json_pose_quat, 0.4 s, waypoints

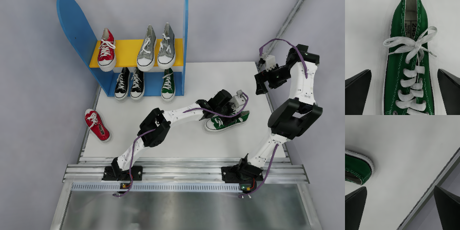R 398 -434 188, 39 23 -89, 50 -87 -1, 85. L 297 -266 96, 24 -80 -55, -96 -29 0, 85. Camera -110 24 859, 47 3 -88, 0 -100 -3
{"right": {"position": [0.398, -0.434, 0.188], "rotation": [0.063, -0.940, -0.252, -0.223], "gripper": 0.085}, "left": {"position": [0.297, -0.266, 0.096], "rotation": [0.281, 0.706, -0.527, 0.381], "gripper": 0.085}}

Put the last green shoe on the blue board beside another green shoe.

{"right": {"rotation": [0.063, -0.939, -0.253, -0.223], "gripper": 0.086}, "left": {"position": [0.291, -0.261, 0.022], "rotation": [0.275, 0.713, -0.524, 0.376], "gripper": 0.086}}
